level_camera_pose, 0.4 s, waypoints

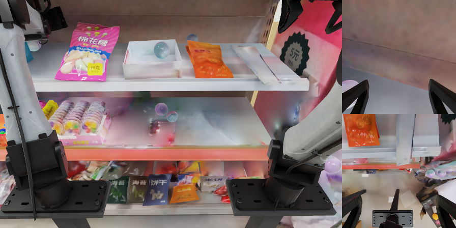R 279 104 443, -2 88 48, 100 2 0, 98. L -450 171 819, -25 8 97, 96 -14 26, 80. Camera 598, 0 60 80, 100 -1 0
R570526361498588548600502500098 L388543455475508597596486526080

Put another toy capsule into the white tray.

L380548465462513591591491540080
